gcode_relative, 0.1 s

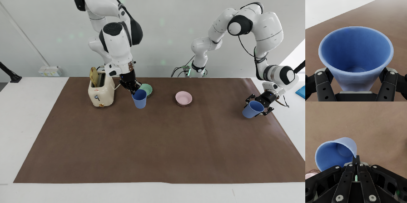R 526 -139 225, 5 10 -99, -41 -90 -12, 3. L 564 588 86, 51 -78 -37, -84 -54 0, 73. Camera 995 -37 788, -59 1 -81, 0 100 1

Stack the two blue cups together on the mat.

T1 G91 G1 X0.5 Y3.5 Z3.8 A0.0 B0.0 C0.0 S0.0
T2 G91 G1 X0.8 Y-14.9 Z0.2 A0.0 B0.0 C-1.6 S32.5
